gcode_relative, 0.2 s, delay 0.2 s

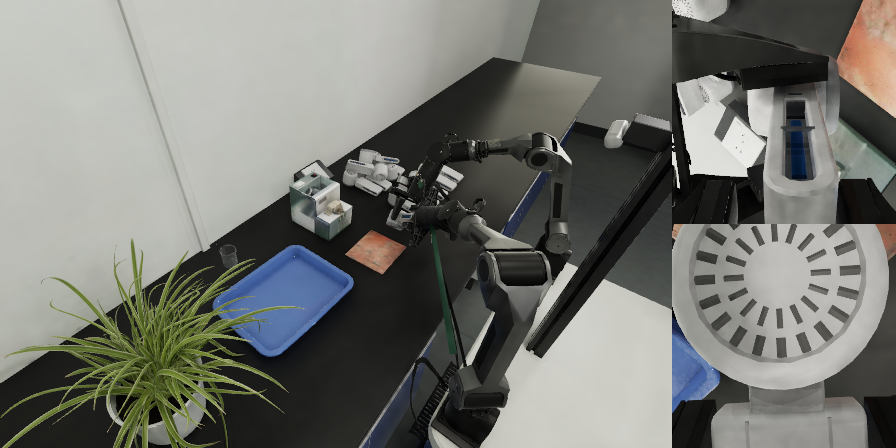R 377 -57 139, 10 55 -83, -72 -54 -44, 44. L 344 -31 185, 68 -42 -60, -12 74 -66, 35. Camera 0 741 842, 48 -60 -64, -78 -62 0

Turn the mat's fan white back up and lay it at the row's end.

T1 G91 G1 X0.9 Y-1.2 Z-1.4 A-0.4 B-0.3 C0.3 S0.0
T2 G91 G1 X-11.2 Y7.5 Z12.2 A-0.1 B-0.2 C0.1 S35.5
